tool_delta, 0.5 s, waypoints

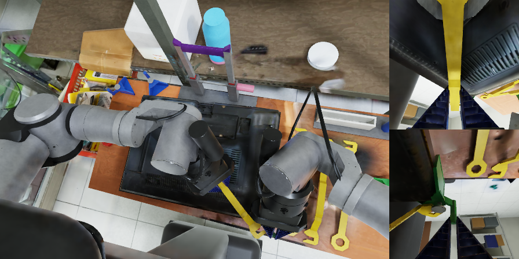R 56 733 -89, -10 87 -49, 98 -1 -21, 11. L -67 715 30, 17 96 -24, 80 1 60, 18. Camera 854, -19 95 25, 98 20 0

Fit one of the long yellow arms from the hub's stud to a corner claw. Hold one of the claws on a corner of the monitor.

R500500500501500499489 L501508500498500491482
